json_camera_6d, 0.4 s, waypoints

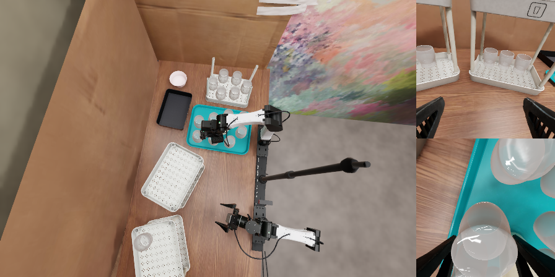R 37 -7 1249, -13 30 94, -19 -94 28, 60. L 62 393 1073, -92 -24 30, 29 -95 14, 90. Camera 1310, 0 -27 -96
{"right": {"position": [0.037, -0.007, 1.249], "rotation": [-0.972, 0.148, -0.181, -0.194, -0.941, 0.276], "gripper": 0.060}, "left": {"position": [0.062, 0.393, 1.073], "rotation": [-0.252, -0.221, -0.942, 0.294, -0.945, 0.143], "gripper": 0.090}}

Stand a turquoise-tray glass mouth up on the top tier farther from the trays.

{"right": {"position": [0.046, 0.056, 1.181], "rotation": [-0.892, -0.177, -0.416, -0.132, -0.779, 0.613], "gripper": 0.041}, "left": {"position": [0.084, 0.327, 1.028], "rotation": [-0.528, 0.089, -0.845, 0.312, -0.905, -0.289], "gripper": 0.090}}
